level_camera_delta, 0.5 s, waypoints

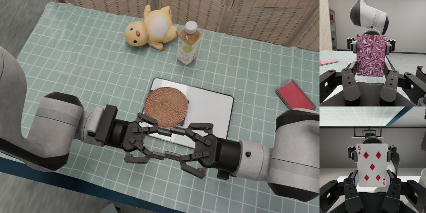R 35 594 166, -97 0 23, -23 0 -97, 50. L 10 630 172, 97 0 -23, -23 0 -97, 50. Camera 785, 0 91 41, 100 0 0

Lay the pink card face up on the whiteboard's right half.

R503502501499500498460 L490500502500500500535
